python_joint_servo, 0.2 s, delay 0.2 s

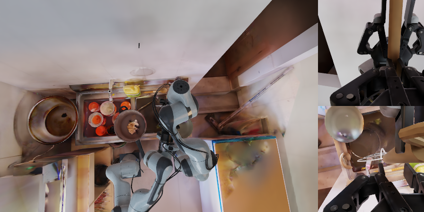R joints 5 -4 11 -68 5 61 29, 417 -121 631, -6 6 -100, 23 97 4, 36. L joints 5 -54 -38 -129 103 169 -129, 359 -115 704, 94 -24 25, 23 97 6, 10. Camera 267 -11 1568, 16 -5 -99, -11 -99 3
right.servo_j([0.086, -0.076, 0.186, -1.179, 0.085, 1.060, 0.513])
right.gripper.move(0.036)
left.servo_j([0.091, -0.949, -0.657, -2.258, 1.803, 2.948, -2.259])
left.gripper.move(0.010)

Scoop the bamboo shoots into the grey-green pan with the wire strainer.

right.servo_j([0.086, -0.185, 0.183, -1.345, 0.096, 1.135, 0.512])
right.gripper.move(0.037)
left.servo_j([0.092, -0.949, -0.658, -2.258, 1.803, 2.948, -2.259])
left.gripper.move(0.000)
